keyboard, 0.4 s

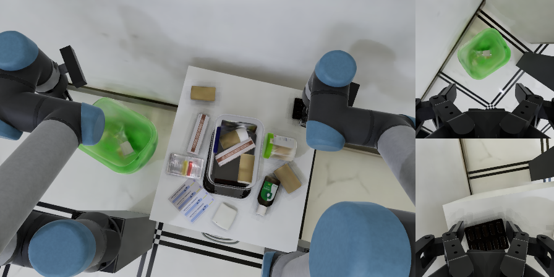R 277 975 272, 7 100 -2, -39 1 -92, 59. L -359 918 288, 0 100 0, 40 0 -91, 85. Camera 1003, 0 98 19, 100 0 0

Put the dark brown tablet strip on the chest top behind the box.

R> f7 x16
